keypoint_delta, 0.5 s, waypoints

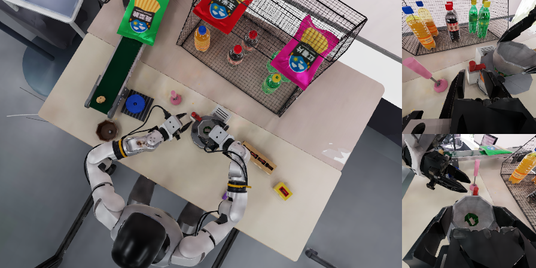R 22 1140 126, -65 53 54, 63 -2 78, 72. L -49 1158 167, 73 41 55, 60 1 -80, 31. Camera 1268, 0 100 9, 100 0 0

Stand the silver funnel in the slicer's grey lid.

R501508500523499528471502466 L501500499496500505501501498
